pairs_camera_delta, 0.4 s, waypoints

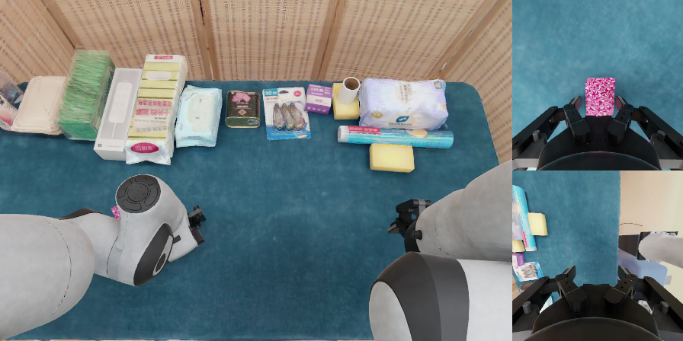R 221 139 529, -2 39 92, -5 92 -39, 85. L -184 156 845, 1 37 93, -85 49 -18, 72. Camera 860, -1 -37 -93

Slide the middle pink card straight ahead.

L: position x=-3 y=-4 z=+2 rotation rx=-0.3 ry=-0.1 rz=+0.6 grip=-27
